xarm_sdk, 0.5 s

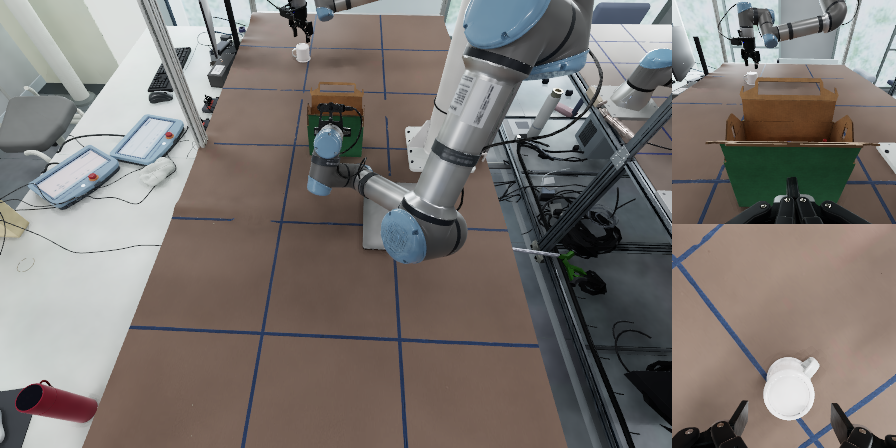R 624 -699 103, 0 1 -100, 77 -64 0, 88. L 426 112 195, -2 -85 -53, -100 2 0, 0. Camera 378 1109 1013, 2 -58 -82, -100 -4 -1
right.set_servo_cartesian([623.7, -698.9, 102.6, -179.9, -0.3, 49.9])
right.set_gripper_position(849)
left.set_servo_cartesian([425.9, 112.4, 195.0, 179.5, -57.9, -90.7])
left.set_gripper_position(2)

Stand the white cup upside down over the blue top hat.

right.set_servo_cartesian([623.8, -699.2, 95.9, -179.9, -0.4, 49.9])
right.set_gripper_position(848)
left.set_servo_cartesian([425.7, 112.2, 195.0, 179.3, -57.8, -90.6])
left.set_gripper_position(0)
